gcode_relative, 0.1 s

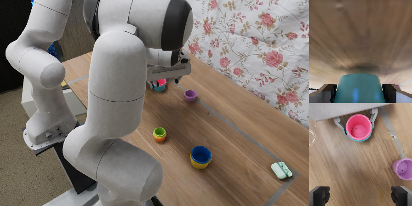R 449 56 139, -1 0 -100, 91 -42 0, 78. L 494 169 29, -17 -81 -56, 98 -18 -3, 57. Camera -117 -556 837, 45 55 -70, 78 -63 0

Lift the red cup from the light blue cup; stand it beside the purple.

T1 G91 G1 X4.2 Y9.7 Z-5.1 A-0.1 B0.0 C1.7 S78.0
T2 G91 G1 X0.0 Y0.0 Z0.0 A0.0 B0.0 C0.0 S52.6
